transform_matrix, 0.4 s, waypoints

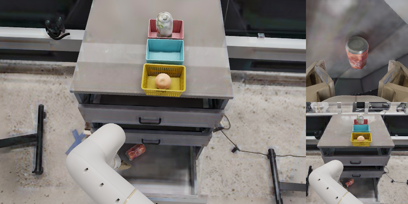R 592 148 249, 45 -40 -80, 81 55 18, 112. Camera 144 -20 1627, 51 1 -86, 2 -100 0
matrix: -0.371 0.813 0.448 0.592 0.728 0.555 -0.403 0.148 -0.576 0.177 -0.798 0.249; gripper: 0.112

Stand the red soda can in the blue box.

matrix: -0.371 0.813 0.449 0.625 0.729 0.555 -0.402 0.119 -0.576 0.178 -0.798 0.190
